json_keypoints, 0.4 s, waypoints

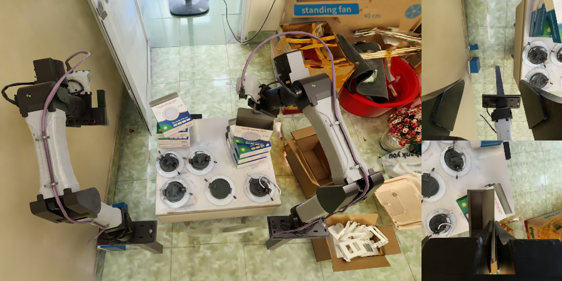R 302 -150 304, 32 60 -73, 95 -19 25, 4. L 280 359 305, 49 0 -87, 0 -100 0, 87. Camera -165 -12 962, 49 1 -87, -3 -100 -2
{"right": {"points": [263.3, -223.0, 391.7, 290.4, -148.2, 301.1, 312.7, -152.8, 307.1]}, "left": {"points": [221.2, 358.4, 410.1, 279.8, 305.4, 305.1, 279.5, 412.4, 305.5]}}

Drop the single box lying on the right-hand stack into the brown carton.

{"right": {"points": [238.2, -233.3, 436.9, 281.4, -162.9, 349.2, 300.4, -168.0, 356.9]}}
